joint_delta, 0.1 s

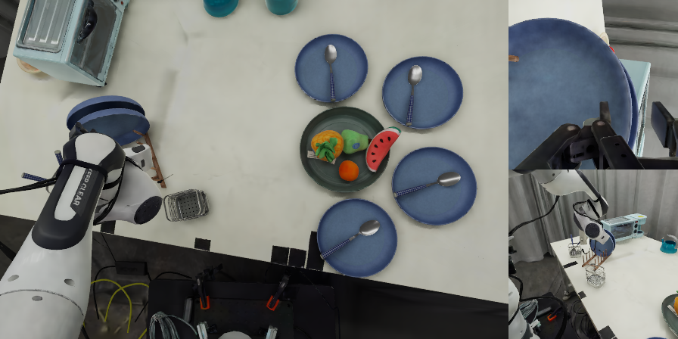R joints 21 16 4 -120 134 147 -63, 630 345 221, 61 71 -34, 19 29 94, 40. Camera 421 -205 926, 13 15 -98, -2 -99 -15

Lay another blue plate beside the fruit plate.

R506523501530505510496499
